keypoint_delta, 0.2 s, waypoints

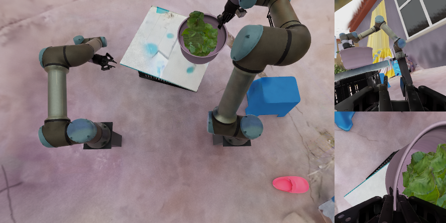R 321 940 789, -23 96 -14, -84 -27 -47, 4. L -395 1183 666, 89 -22 -40, -34 27 -90, 29. Camera 1465, 0 97 25, 100 0 0

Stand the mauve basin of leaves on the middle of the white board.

R486503505497498497504501502 L500500500499501496502499504
